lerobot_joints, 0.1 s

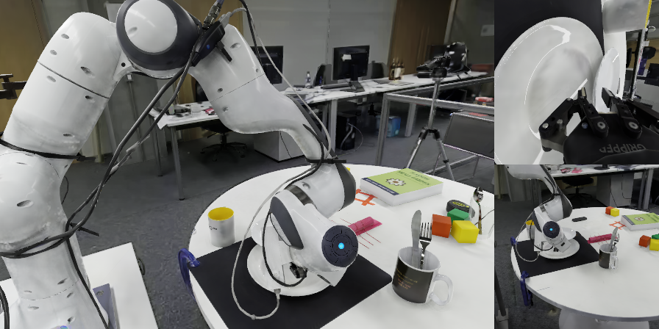R joints -1 36 -18 -122 78 115 -62, 530 -9 46, 22 76 -61, 21 58 79, 36. Camera 126 -581 577, 42 83 -37, 89 -46 -4
{"j1.pos": -1.4, "j2.pos": 36.2, "j3.pos": -18.3, "j4.pos": -122.2, "j5.pos": 78.4, "j6.pos": 114.7, "j7.pos": -62.4, "grip.pos": 42}

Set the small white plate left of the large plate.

{"j1.pos": -1.8, "j2.pos": 36.8, "j3.pos": -17.7, "j4.pos": -122.1, "j5.pos": 80.7, "j6.pos": 115.3, "j7.pos": -64.2, "grip.pos": 42}
